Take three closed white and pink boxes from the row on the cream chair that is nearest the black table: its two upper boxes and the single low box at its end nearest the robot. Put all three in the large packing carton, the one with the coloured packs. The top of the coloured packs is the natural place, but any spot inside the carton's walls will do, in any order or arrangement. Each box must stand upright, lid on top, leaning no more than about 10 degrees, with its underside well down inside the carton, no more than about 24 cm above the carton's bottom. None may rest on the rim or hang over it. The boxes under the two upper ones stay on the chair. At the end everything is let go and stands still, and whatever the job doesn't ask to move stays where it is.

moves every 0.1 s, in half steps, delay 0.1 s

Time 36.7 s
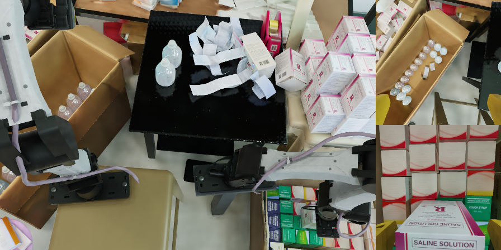C564 R621775300536593503492507401086 L429645379495587548600501508094

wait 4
R500470498
R500438498
R508390497
R526356496498500488500
R522344499496498488500
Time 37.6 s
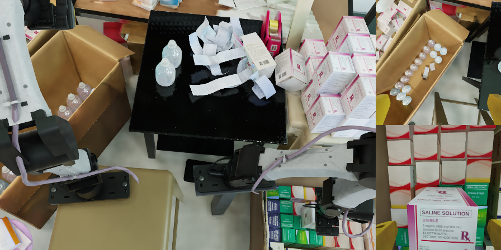C564 R618767301531595505491508401086 L429645379495587548600501508094

R511350502496498490500
R497354509495498493500
R494356513495498493500
R492358513493498495500
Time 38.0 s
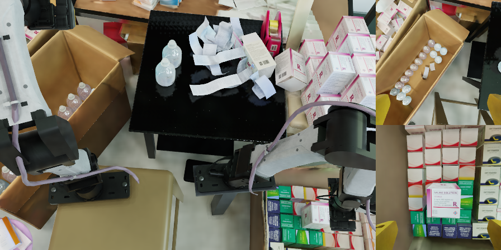C564 R617740301531595505491508401086 L429645379495587548600501508094

R492360515493498493500
R502356514491498491500
R510348511490500487500
R510348511490500487500
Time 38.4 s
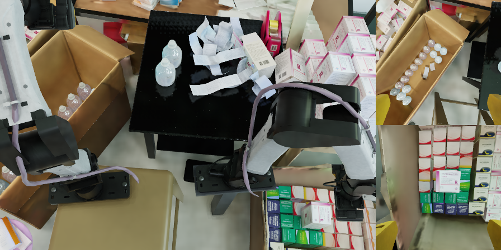C564 R612722304526596506493508401086 L429645379495587548600501508094

R506350509490502489500
R503352516490502489500
R503352522490502489500
R500358536490502489500
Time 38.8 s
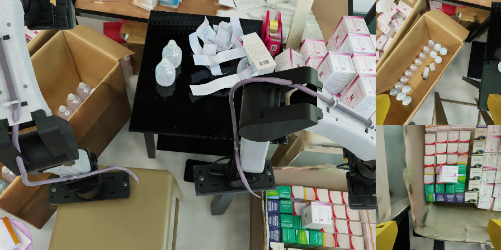C564 R609699307525597504494506400086 L429645379495587548600501508094

R500362549490502489500
R496376567491504491500
R496386580491506491500
R497414582493508491500
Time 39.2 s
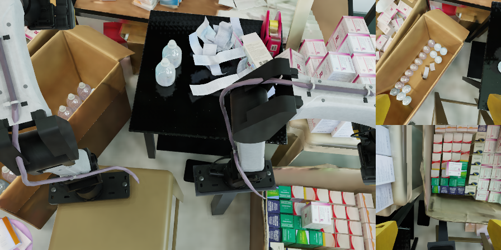C564 R607679317523597503499503400086 L429645379495587548600501508094

R500440577493510493500
R499460573493512497500
R501474546493512495500
R504478548495512493500
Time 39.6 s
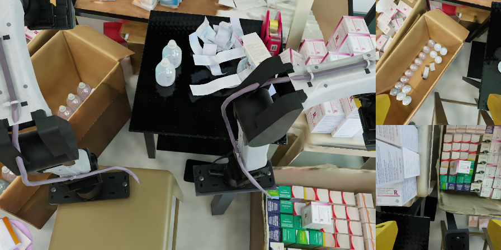C564 R606670331522597501500501400086 L429645379495587548600501508094

R501480559493510495500
R500480577493508495500
R502484552495510495500
R502488552497510492500
